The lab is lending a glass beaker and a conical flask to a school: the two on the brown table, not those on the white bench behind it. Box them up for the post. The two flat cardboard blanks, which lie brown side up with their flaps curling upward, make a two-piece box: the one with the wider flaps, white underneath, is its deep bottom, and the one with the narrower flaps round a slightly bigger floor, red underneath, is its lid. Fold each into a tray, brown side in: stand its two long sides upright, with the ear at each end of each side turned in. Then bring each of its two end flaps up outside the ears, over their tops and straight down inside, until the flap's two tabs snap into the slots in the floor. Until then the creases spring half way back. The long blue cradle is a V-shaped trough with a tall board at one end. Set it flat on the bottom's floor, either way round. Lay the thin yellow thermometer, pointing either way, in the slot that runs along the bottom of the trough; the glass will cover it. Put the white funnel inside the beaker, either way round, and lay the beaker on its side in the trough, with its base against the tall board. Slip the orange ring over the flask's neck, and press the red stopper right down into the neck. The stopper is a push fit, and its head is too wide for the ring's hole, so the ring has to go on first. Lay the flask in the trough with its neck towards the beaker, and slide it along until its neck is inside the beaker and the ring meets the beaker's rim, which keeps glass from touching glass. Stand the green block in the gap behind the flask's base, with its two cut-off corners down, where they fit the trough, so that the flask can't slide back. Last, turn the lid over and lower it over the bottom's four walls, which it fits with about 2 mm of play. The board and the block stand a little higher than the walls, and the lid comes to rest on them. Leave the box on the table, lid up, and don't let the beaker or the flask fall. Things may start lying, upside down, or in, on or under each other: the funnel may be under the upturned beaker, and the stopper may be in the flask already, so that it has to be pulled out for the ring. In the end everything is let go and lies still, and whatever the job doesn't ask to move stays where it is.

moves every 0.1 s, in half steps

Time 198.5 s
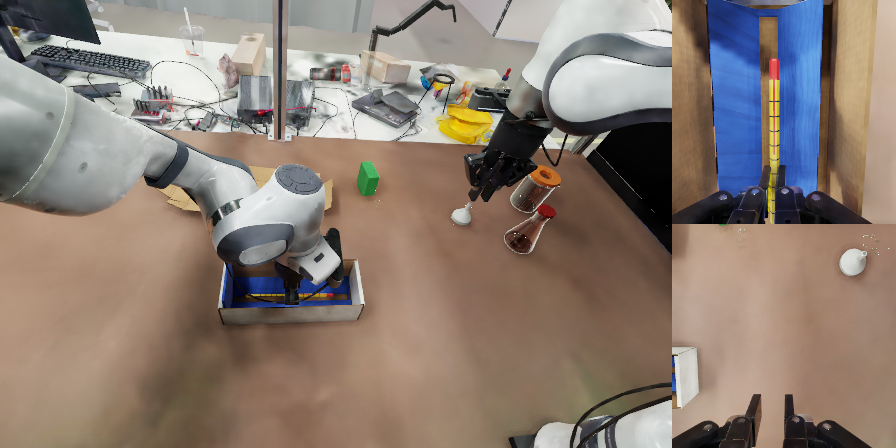C550 R581607365500600500599500511022e633506262 L493672340499600499509499400007e409540288

L523530513
L521524515
L523518516
L523516516
L523514513
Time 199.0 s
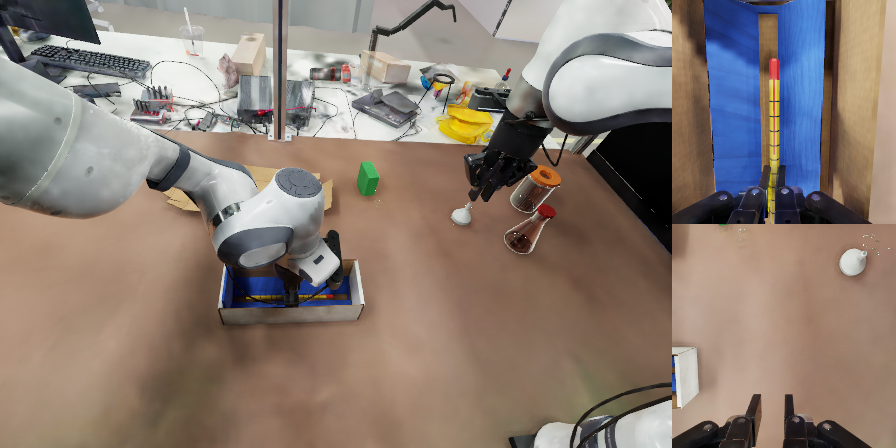C550 R581607365500600500599500511022e633506262 L493674340499600499509499400007e410541288

L523516513
L519516511
L514512509
L508508506
L503502503
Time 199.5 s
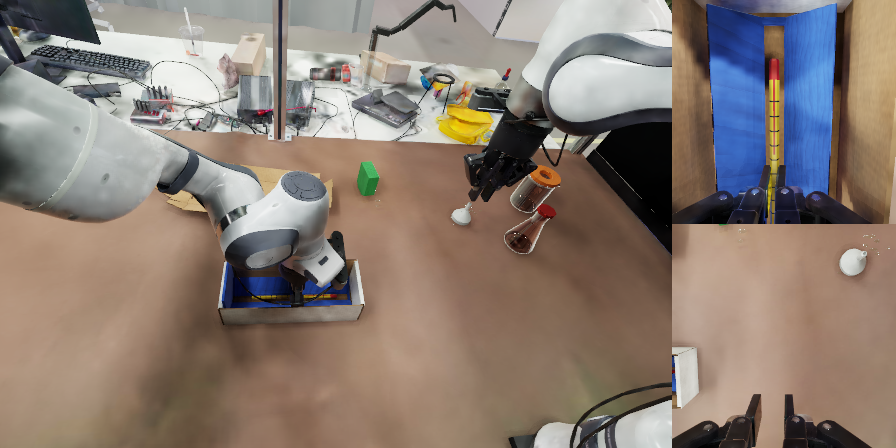C550 R581607365500600500599500511022e633506262 L495676342500600500509500400007e411544290

hold
L498494499
L497494497
L497496497
L495496496
L495496496
L495496496
L495496496
L494496498
L494496498
L494496498
L494496498
L494496498
L495498496
